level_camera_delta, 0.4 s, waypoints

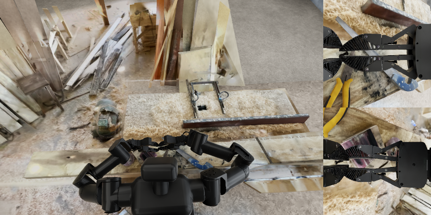R -43 1216 488, -72 69 8, -6 -17 98, 7. L -63 1235 491, 70 70 16, 6 17 -98, 18. Camera 1317, -2 83 56, 100 3 0

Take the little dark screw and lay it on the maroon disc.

R501500502501500500493 L502500498500500499482
